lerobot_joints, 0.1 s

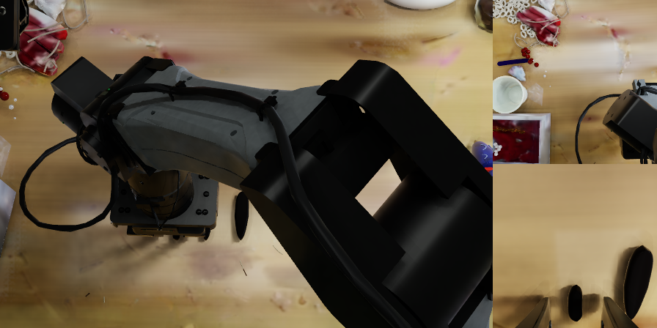R joints 50 114 75 -52 0 51, 224 91 18, -2 -1 -100, -1 -100 1, 31. L joints 12 77 99 -84 5 12, 276 225 321, 49 1 -87, -1 -100 -2, 98. Camera -17 0 693, 43 2 -90, 2 -100 -1
{"right_j1.pos": 50.2, "right_j2.pos": 114.4, "right_j3.pos": 75.0, "right_j4.pos": -51.7, "right_j5.pos": -0.4, "right_j6.pos": 50.8, "right_grip.pos": 31, "left_j1.pos": 12.1, "left_j2.pos": 76.7, "left_j3.pos": 99.0, "left_j4.pos": -83.7, "left_j5.pos": 5.4, "left_j6.pos": 12.1, "left_grip.pos": 100}

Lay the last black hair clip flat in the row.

{"right_j1.pos": 50.0, "right_j2.pos": 111.0, "right_j3.pos": 75.4, "right_j4.pos": -52.3, "right_j5.pos": -0.1, "right_j6.pos": 51.4, "right_grip.pos": 33, "left_j1.pos": 12.1, "left_j2.pos": 76.7, "left_j3.pos": 99.0, "left_j4.pos": -83.7, "left_j5.pos": 5.4, "left_j6.pos": 12.1, "left_grip.pos": 100}
